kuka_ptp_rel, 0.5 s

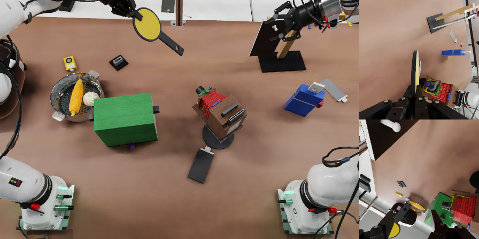R joints 1 1 -3 -113 54 106 36, 567 -347 382, 5 76 -65, -84 -32 -44, 62. L joints -20 14 2 -92 -49 107 16, 586 156 418, -10 -72 -69, -26 -65 71, 7. Camera -151 -7 1105, 42 0 -91, 2 -100 1

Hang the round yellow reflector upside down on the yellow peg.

R: PTP_REL {A1 1.46, A2 -0.11, A3 1.54, A4 -3.49, A5 8.14, A6 -0.43, A7 7.04}
R: GRIP(61.8)
L: PTP_REL {A1 -0.46, A2 -5.63, A3 -3.19, A4 -9.41, A5 -13.04, A6 7.11, A7 -0.48}
L: GRIP(0.0)
